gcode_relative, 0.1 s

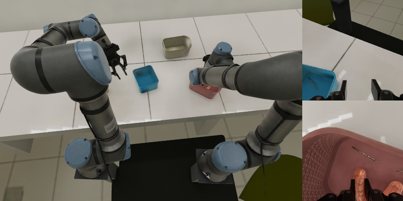R 476 -283 30, 2 12 -99, -20 -97 -12, 18. L 429 178 173, -49 -46 -74, -62 78 -7, 40. Camera -160 -6 940, 49 3 -87, 3 -100 -1

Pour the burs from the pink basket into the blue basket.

T1 G91 G1 X0.2 Y-1.9 Z22.1 A0.0 B0.0 C-0.2 S0.0
T2 G91 G1 X0.7 Y-28.3 Z-1.9 A-0.1 B-0.1 C1.3 S40.5
